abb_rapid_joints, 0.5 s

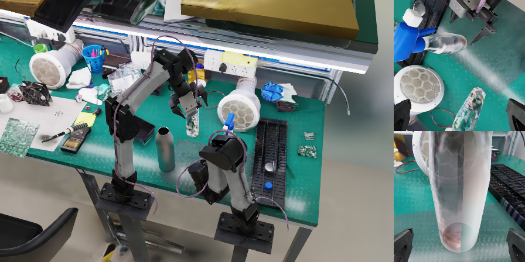R joints 65 109 11 63 72 32, 246 -91 75, 97 -17 -18, -17 -99 1, 88. L joints -26 99 116 -93 22 117, 274 33 312, 3 -43 -90, -55 74 -38, 89. Camera -610 -218 1260, 63 17 -76, 27 -96 0
T_ROB_R: MoveAbsJ [64.9,108.7,11.5,63.4,71.6,32.0], vmax, fine, tool0;
T_ROB_R: g_MoveTo 88.2;
T_ROB_L: MoveAbsJ [-26.1,99.5,116.1,-92.8,22.0,116.9], vmax, fine, tool0;
T_ROB_L: g_MoveTo 88.8;

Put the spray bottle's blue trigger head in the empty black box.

T_ROB_R: MoveAbsJ [54.3,116.1,22.2,64.4,72.3,27.4], vmax, fine, tool0;
T_ROB_R: g_MoveTo 89.5;
T_ROB_L: g_MoveTo 89.6;
